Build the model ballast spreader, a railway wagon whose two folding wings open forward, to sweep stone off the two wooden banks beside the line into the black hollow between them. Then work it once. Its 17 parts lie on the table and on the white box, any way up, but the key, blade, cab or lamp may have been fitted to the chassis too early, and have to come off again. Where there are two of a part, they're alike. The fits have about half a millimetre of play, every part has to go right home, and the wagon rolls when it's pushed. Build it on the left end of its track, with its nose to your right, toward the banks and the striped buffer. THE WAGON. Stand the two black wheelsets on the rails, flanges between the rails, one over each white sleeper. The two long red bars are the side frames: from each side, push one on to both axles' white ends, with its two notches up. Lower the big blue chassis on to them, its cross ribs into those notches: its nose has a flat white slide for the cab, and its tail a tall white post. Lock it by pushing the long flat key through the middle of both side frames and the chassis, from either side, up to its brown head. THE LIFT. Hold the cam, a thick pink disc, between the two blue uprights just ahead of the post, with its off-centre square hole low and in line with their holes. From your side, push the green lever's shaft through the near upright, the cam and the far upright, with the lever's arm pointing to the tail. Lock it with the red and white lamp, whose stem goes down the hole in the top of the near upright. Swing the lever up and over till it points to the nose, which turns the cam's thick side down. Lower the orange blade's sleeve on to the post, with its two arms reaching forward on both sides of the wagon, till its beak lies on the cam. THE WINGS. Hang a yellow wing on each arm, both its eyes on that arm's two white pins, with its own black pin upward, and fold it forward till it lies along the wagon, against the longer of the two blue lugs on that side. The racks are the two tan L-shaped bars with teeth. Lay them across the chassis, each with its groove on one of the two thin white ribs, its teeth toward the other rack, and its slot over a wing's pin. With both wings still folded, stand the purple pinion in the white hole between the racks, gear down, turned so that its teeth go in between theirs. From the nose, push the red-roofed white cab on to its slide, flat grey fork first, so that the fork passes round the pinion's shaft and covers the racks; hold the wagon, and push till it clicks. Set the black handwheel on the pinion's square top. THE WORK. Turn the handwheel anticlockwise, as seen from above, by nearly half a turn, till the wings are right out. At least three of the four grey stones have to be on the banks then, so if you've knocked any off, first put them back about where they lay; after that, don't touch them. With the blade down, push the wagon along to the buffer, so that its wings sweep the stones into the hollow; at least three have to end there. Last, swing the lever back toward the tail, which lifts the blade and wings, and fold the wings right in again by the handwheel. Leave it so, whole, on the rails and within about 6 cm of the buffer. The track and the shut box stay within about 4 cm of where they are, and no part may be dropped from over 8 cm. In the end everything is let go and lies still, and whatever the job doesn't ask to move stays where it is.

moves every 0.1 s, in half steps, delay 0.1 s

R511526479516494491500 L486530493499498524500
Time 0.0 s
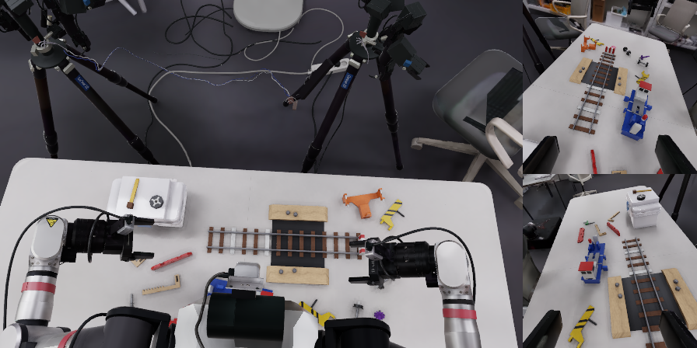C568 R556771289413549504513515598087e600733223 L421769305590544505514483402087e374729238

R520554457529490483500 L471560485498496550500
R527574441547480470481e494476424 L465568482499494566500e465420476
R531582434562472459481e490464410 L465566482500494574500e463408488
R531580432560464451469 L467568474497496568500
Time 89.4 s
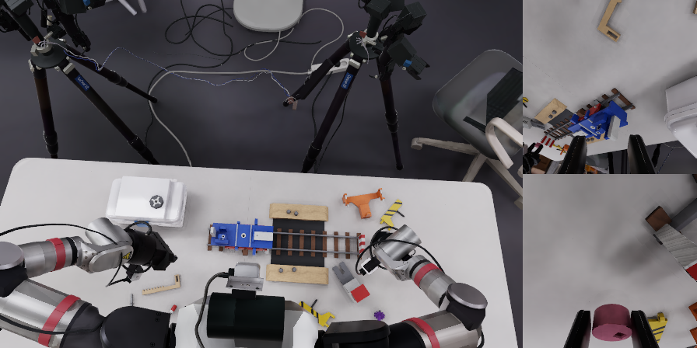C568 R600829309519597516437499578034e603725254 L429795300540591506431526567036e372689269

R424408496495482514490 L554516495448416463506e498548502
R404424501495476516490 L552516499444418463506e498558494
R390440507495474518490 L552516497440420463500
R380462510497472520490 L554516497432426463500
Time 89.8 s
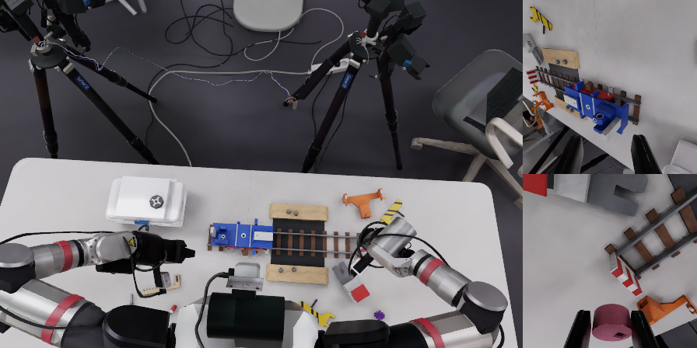C568 R581813308505599513427495568034e606717254 L441798300561579504421561499043e372698270

R377476514499472522490e481532519 L552516495428430464500
R370490508497470524490e473546521 L554514499424434466500
R370496508499470524490 L554516497420438466500
R372498504499470524490 L558516499418444466500
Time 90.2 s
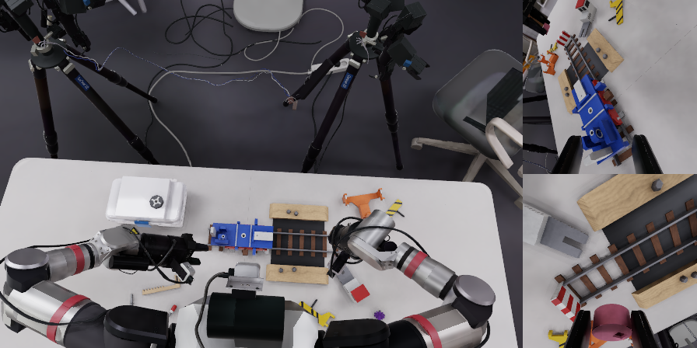C568 R555809310487599510415483551034e603722259 L452800300579561502457557430043e374711270

R372498498499468526490 L562516495414448466500
R375498488503470524490 L570520497410456466500
R375498480505472524490 L576524494408460467500e550586506
R374500466503474524490 L584526498433474475500e554578503
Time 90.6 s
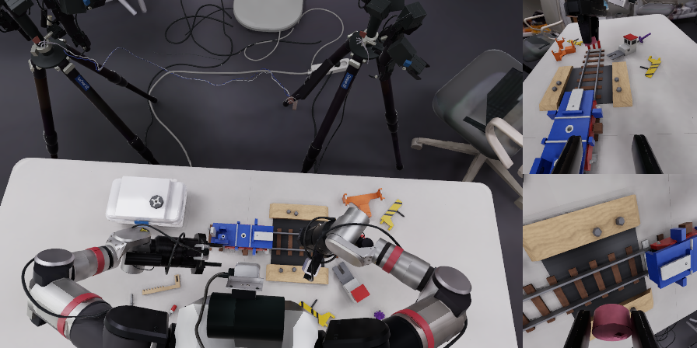C568 R528808309467594506411467531034e595731264 L466803300592540500499502400043e381725272

R376500460505476524490e456552500 L588528498455486484500
R378504462505478520490e448556499 L552516499480494493500
R376506468505482518490 L516504497
R391510479505486514490
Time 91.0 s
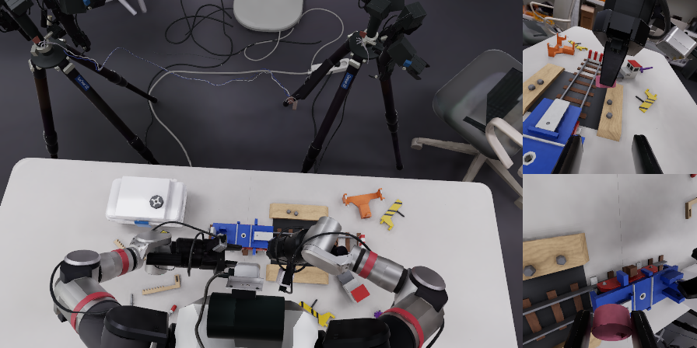C568 R502809301452588502413452514034e586741265 L480807300595531500508475404043e390736274

R403512489503488512490
R448506497502494506490
R486500501
R500500502
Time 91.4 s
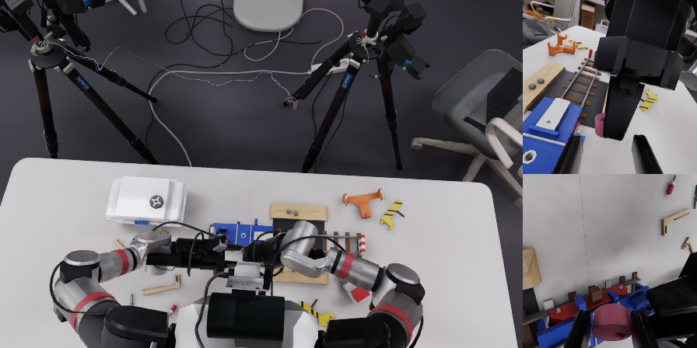C568 R487810299446584501416447507034e576747267 L480807300595531500508475404043e390736274

hold
hold
L518506499
L534512498
L538510498
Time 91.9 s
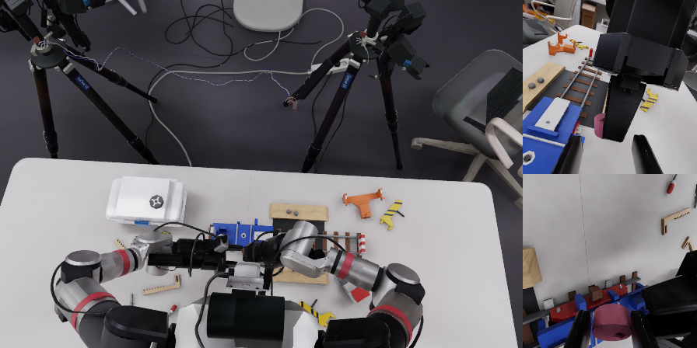C568 R487810299447585501416447507034e576747267 L481808299595531500509475404043e391737274

L528510501
L518506499
L510504500
L506500500500500500460
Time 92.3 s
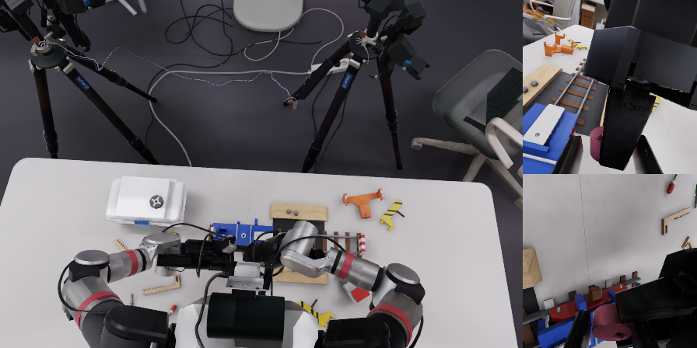C568 R487811299447585501416447507034e576747267 L486810299595531500509475404043e394740274

L504500500500500500460
L502500500500500500468
L502500500500500500468
L502500500500500500468
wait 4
R500500500500500500514
R500500500500500500513
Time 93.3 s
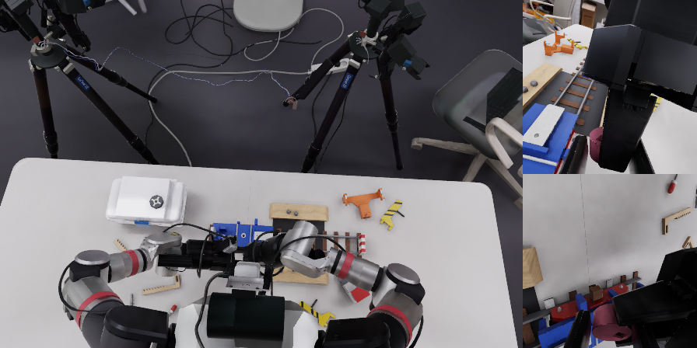C568 R487811299447585501416447507034e576747267 L487810299595531500509475404033e394740274

R500500500500500500511
hold
hold
hold
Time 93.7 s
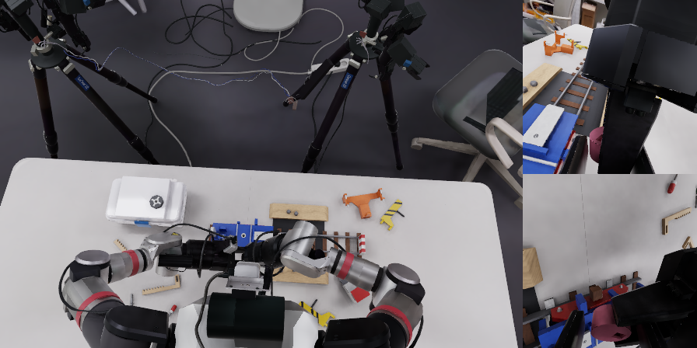C568 R487811299447585501416447507045e576747267 L487810299595531500509475404033e394740274

hold
R510484500
R520470499
R530458503
R534450500
R522468503
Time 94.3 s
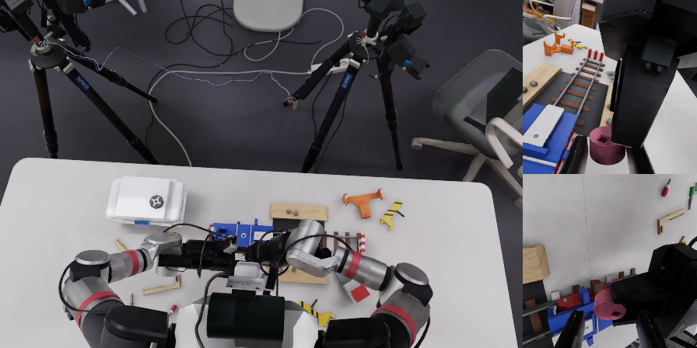C568 R491804298446584501416447507045e580744267 L487810299595531500509475404033e394740274

R508490504
hold
hold
R512490503505480522500 L467492512474488497490
R516486503508464538500 L433484523448474493490
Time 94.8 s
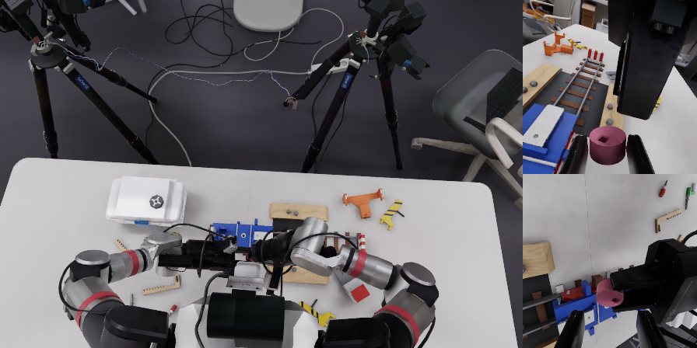C568 R492800298444583499418444503045e583742267 L486809299595530501510470405033e394739274

R523494511505478530500 L449496521468482498490
R514492507507480530491 L451496516454476494490
R510494505507482528491 L466494510460480494490
R514496505508480532495 L447496517450476494490
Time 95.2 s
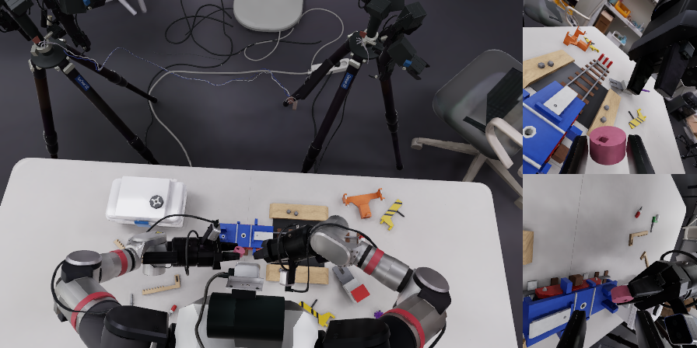C568 R495798299426567490435426483040e588740264 L476807304596527507522440423033e390736273

R510494503507482528500 L466494510460482494490
R510492505512482535492 L453496516452476492490
R506492504511486529492 L472494509460482492490
R510492505512484537495 L455494512449476491490
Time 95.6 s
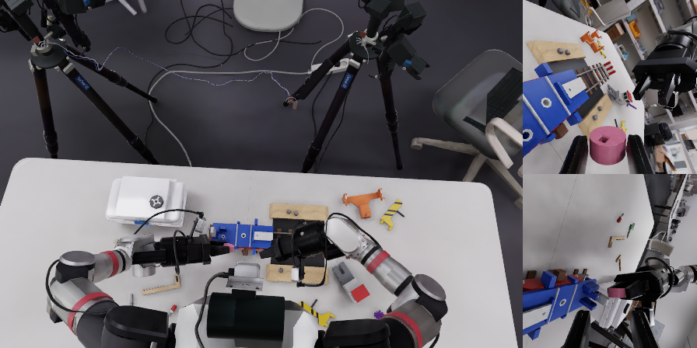C568 R497796300415550483457415469033e585744261 L468805306596524513528417452033e387734272

R514482505523474557500 L470478505421466478490e479488479
R518480507523478565500 L482472495411462474490
R486490501514488545500 L525472479410464470490
R454500492507494524500 L549480472410466468490
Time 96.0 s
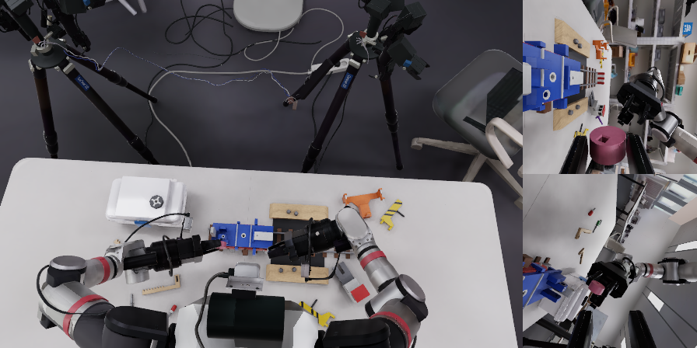C568 R500793300405518474497413451030e575750262 L464800307595519525517402513033e383732269

R466500492504496510500 L568482463410468462490
R492502496 L572482460410470458490
L576482458424476462490
L576484458438480469490e516542457
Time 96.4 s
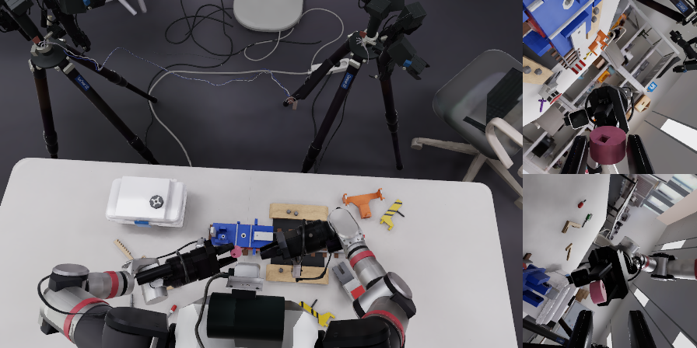C568 R494792299405511472505414449030e570752264 L477796300592513536482431570033e384735265

L545490476467490484490e508528468
L512496493492496494490
L498502504
hold
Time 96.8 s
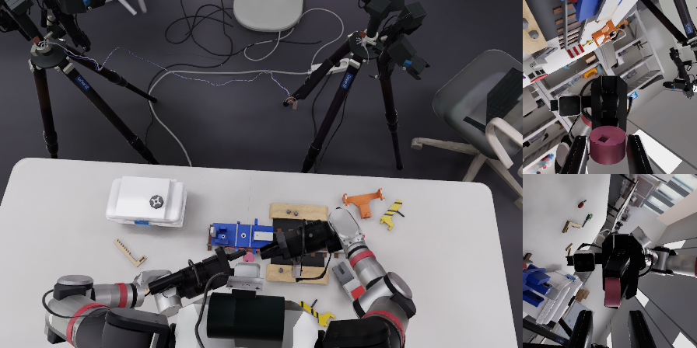C568 R494793299405511472505414449030e570752264 L485794296591511540471450581033e385740260

hold
hold
R484502495
R468504492
R463500490
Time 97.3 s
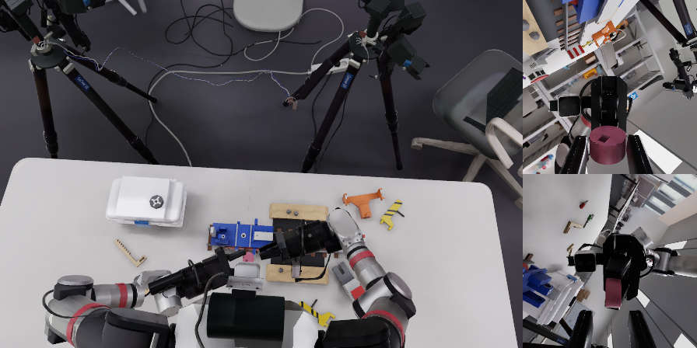C568 R493793299405512472504414449030e569753264 L485794296591511540471450581033e386740260

R472500491
R482500495
R490500497
R494498498498500502470
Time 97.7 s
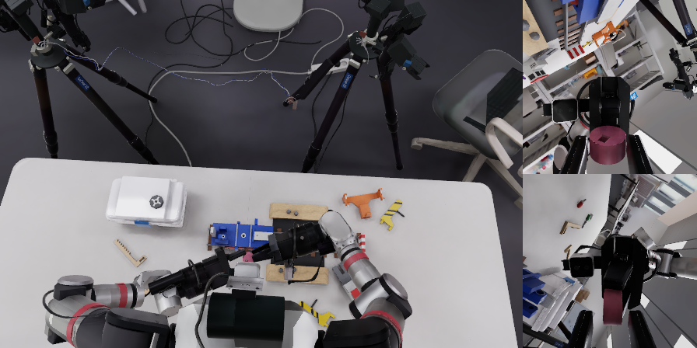C568 R488794298405512472504414449030e567754263 L485794296591511540471450581033e386740260

R496498498498500502470
R498498500500500500484
R498498500500500500484
R498498500500500500484
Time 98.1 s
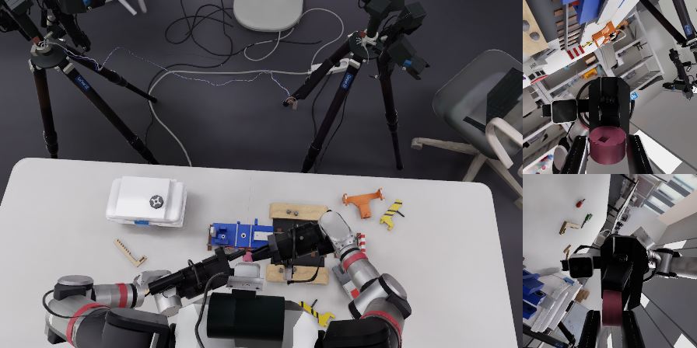C568 R488794298405511472505414449017e567754263 L485794296591511540470450581033e386740260

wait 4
L500500500500502500514
L500500500500502500514
L500500500500500500511
hold
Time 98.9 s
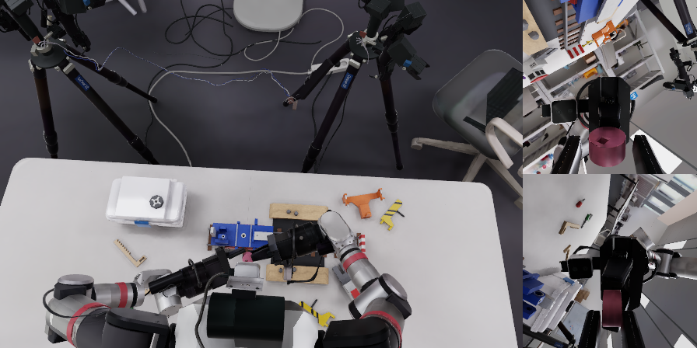C568 R488793298405512472504414449017e567754263 L485794296591511540471450581045e386740260

hold
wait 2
L482498491
L465494484
R475506521519500487490 L447496477
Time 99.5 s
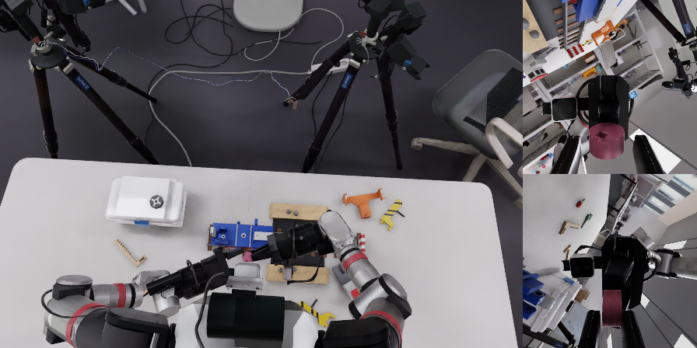C568 R488793298405512472504414449017e567754263 L483794295591511540470450581045e384739259

R448512545541500474490 L441494473
R441508553558496463490 L432512465511496511500
R446512551564492453490 L428528460521492523500
R448510549566484449490 L411540448532486536500
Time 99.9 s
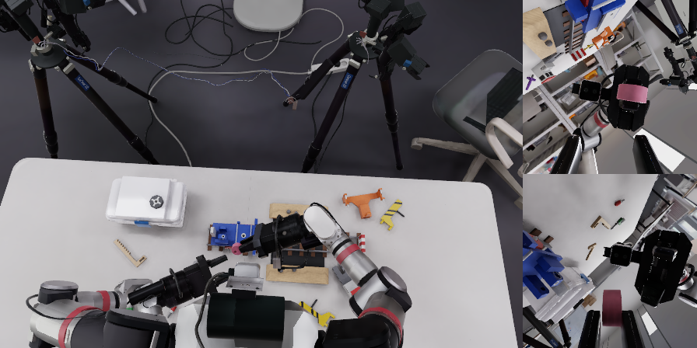C568 R478797306411540480488435425017e566751269 L470795289590513542472443577045e378733254

R450510547564480449490 L399544445542482548500
R448514551559474447490 L395546441545482562491
R442518551557470445490 L395544443548484570491e486470389
R458540538542474456490 L399542443544488576489e496470386
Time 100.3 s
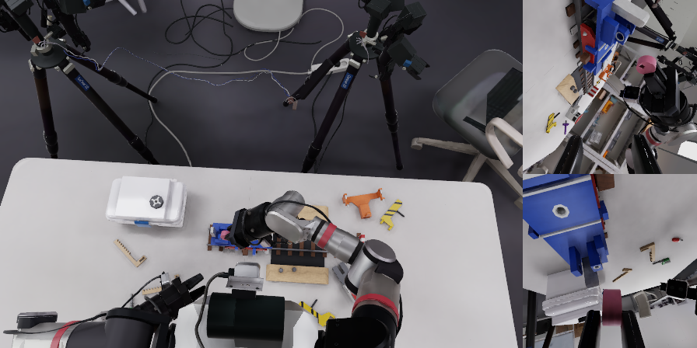C568 R467800317437577495485481403017e560742282 L450803278575529559494414550040e374728237

R477564523526480467490 L401544445540488580493
R495546510513490481490 L403540447536492582490
R496510502504498496490 L403540447530494585493
L401542445522498587494
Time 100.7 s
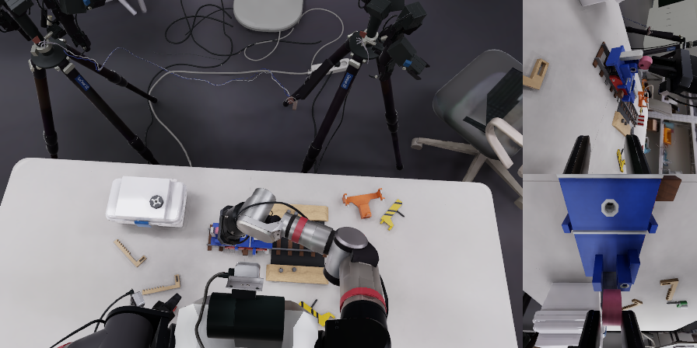C568 R462809321453588502494499400017e546739288 L429812268548546575547415523027e376723216

L401542443516500589500
L397544443510504588500
L395546441504504586500
L391548445500504576500e561518443
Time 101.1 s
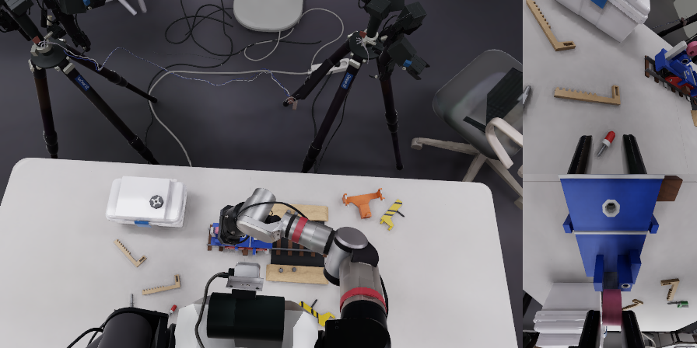C568 R462809321453588503494500400017e546739288 L409821256515557580591460512024e385722200

L391550447495504566500e556528463
L419554490494502546500
L455556530497502526500
L484530535501502512500
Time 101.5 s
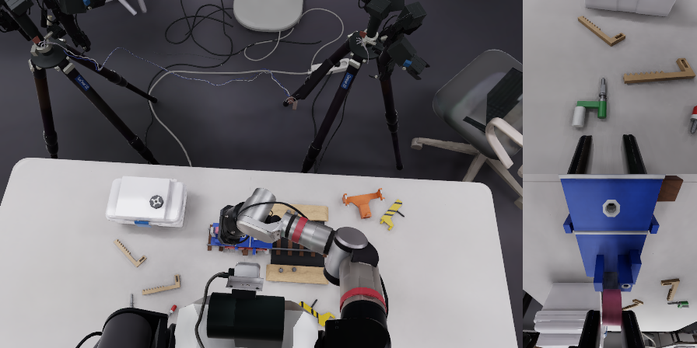C568 R462809321454588503494500400017e546739288 L390832250493561579600500509024e394727193

L497508510
L500502498
hold
hold
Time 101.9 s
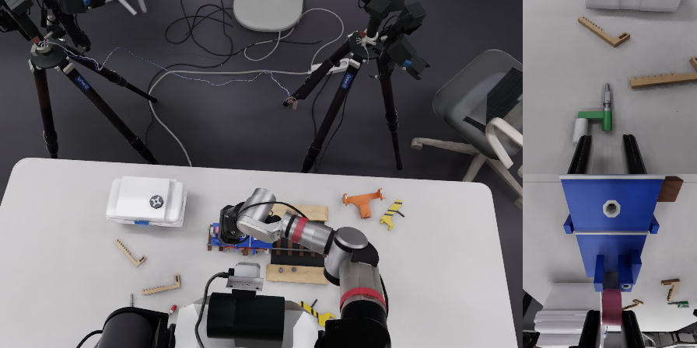C568 R462809321454589503494500400017e546739288 L389834253491561579600504508024e395732196

hold
hold
L500500498514500501500
L500502496530500503500
L504506496518502501500
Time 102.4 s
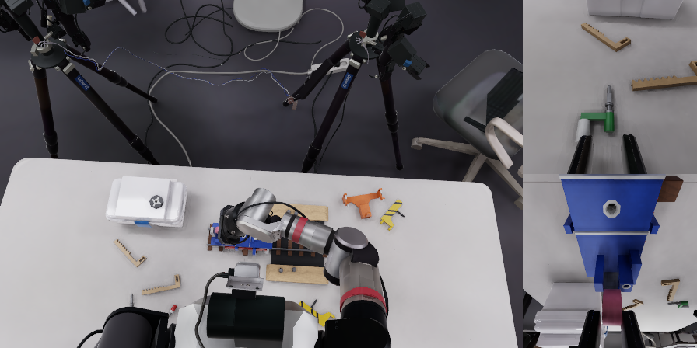C568 R462809321454589503494500400017e546739288 L389834253490554584599504509024e396734196

L502506500
hold
hold
hold
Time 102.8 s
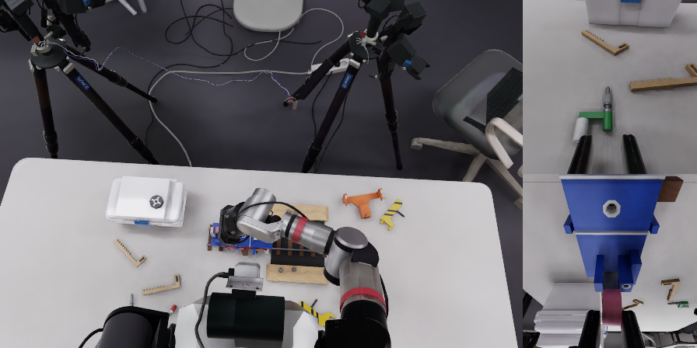C568 R462809321454589503494500400017e546739288 L389834253491550586600503509024e398738199

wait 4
L499510518
L498520534
L498520536
L497516526
L499510516
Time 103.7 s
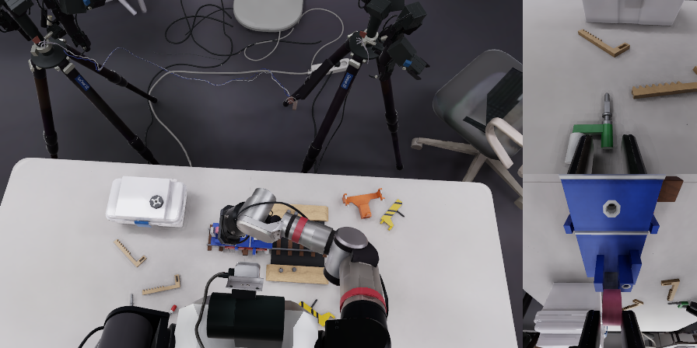C568 R462809321454589503494500400017e546739288 L388838258491550586600504508024e398741202

L500504508
L500502502500496500477
L500502502500498500477
L500500502500498500490
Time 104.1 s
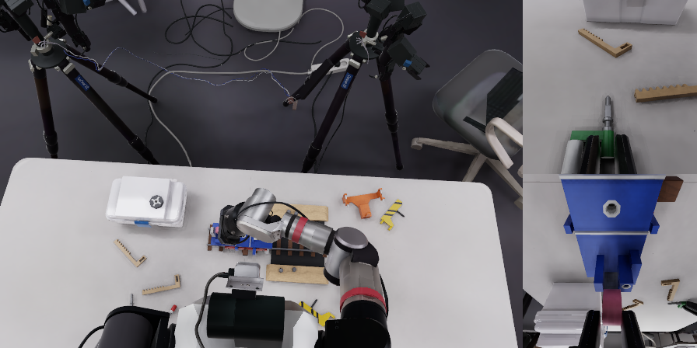C568 R462809321454589503494500400017e546739288 L388839260490550586600504509011e399742203

L500500500500500500490
L500500500500500500490
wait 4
L500490500
L500478500
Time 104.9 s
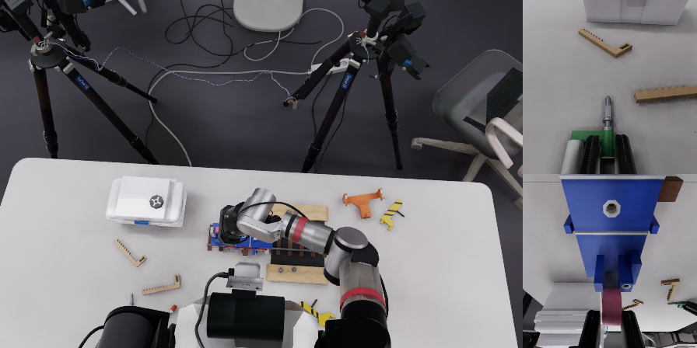C568 R462809321454589503494500400017e546739288 L388838260490550586600504509011e399741203

L496464498
L496456500
L536470508491514480490
L577486516482528463490
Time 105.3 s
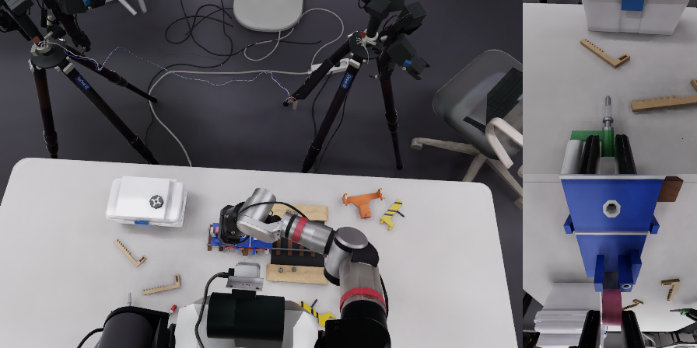C568 R462809321454589503494500400017e546739288 L390832261493552585600501507011e394735200

L609488517472540455490
L625486516466544454490
L629484514458548464490
L629484508455552474490
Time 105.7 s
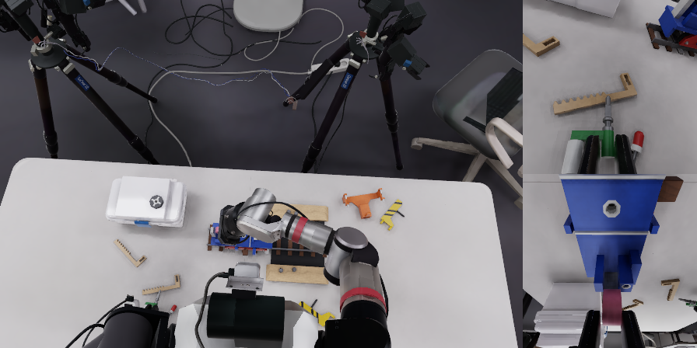C568 R462809321454589503494500400017e546739288 L412830263533566568594469484011e381726209

L619480512458546494490
L573484510476528505490
L571480516478524509490
L554490507479520511490
